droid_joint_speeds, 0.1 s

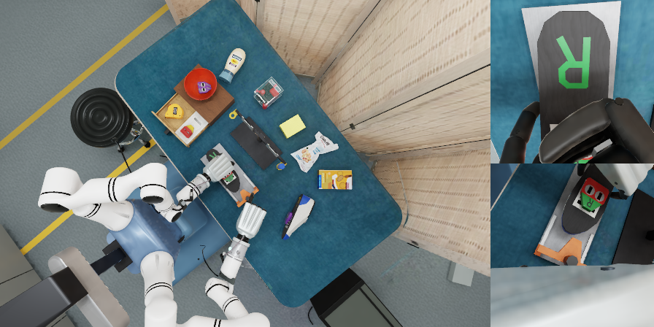R joints 47 -66 -6 -124 -61 77 -33, 362 -156 196, 3 50 -87, 88 40 26, 89, tips -32 51 140, -35 154 137, -30 80 72, -46 83 66, -64 89 60. L joints -120 -111 -1 -89 -44 84 41, 370 31 77, -1 -17 -99, 100 -5 -1, 68, tips 36 60 138, 39 142 136, 32 81 71, 49 85 65, 65 90 57. Camera 438 -59 1235, 2 3 -100, 78 -63 -1

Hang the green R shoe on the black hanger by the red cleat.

[-0.32, 0.07, -0.23, 0.03, -1.08, 0.26, 0.03, 0.00, 0.000, 0.000, 0.000, 0.000, 0.000, 0.000, 0.000, 0.000, 0.000, 0.000, 0.000, 0.000, 0.000, 0.000, 0.000, -0.09, 0.23, -0.25, 0.00, -0.37, 0.08, 0.22, 0.77, 0.000, 0.000, 0.000, 0.000, 0.000, 0.000, 0.000, 0.000, 0.000, 0.000, 0.000, 0.000, 0.000, 0.000, 0.000]
